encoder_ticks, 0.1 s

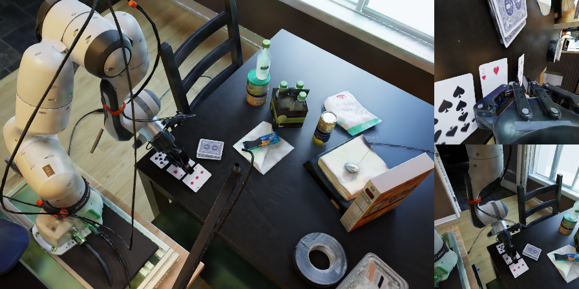R joints -15 26 12 -150 -88 120 -96, 326 -177 27, -3 -82 -58, 0 -58 82, 16. Camera -122 -636 1171, 44 33 -84, 60 -80 0
1879,2344,2186,343,1041,3419,958,16

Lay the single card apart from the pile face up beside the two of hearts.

1881,2346,2181,341,1022,3420,973,16
